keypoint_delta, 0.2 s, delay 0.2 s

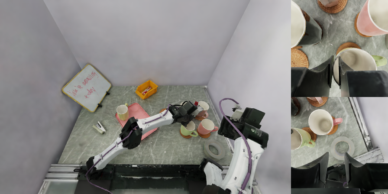R 418 612 280, 25 79 56, 91 0 -41, 38. L 270 724 412, 59 72 36, 51 2 -86, 11. Camera 816, -1 75 66, 100 1 0

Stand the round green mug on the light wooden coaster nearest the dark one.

R500500500504500498496500502 L498494500513502478487501522
